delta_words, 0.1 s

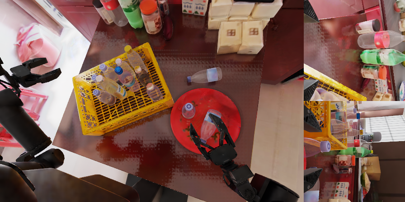R 54 573 73, -43 5 90, 90 2 43, 73. L -565 496 338, 47 58 66, 81 1 -58, 103. Camera 731, -22 94 26, 97 22 0

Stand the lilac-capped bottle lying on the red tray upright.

R right 15 down 25 near 14 tipnear 7 cw 14
